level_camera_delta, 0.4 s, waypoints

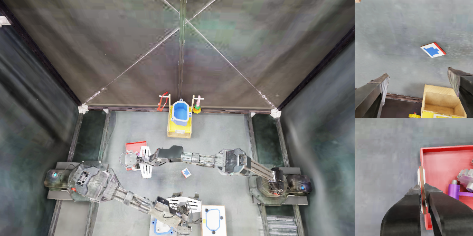R -193 1049 234, -61 79 -6, -13 -2 99, 2. L 64 1015 102, 26 85 46, -97 25 9, 60. Camera 1135, 1 90 44, 100 -1 0

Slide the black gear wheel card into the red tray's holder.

R501509502500500499498 L500500500500500500499
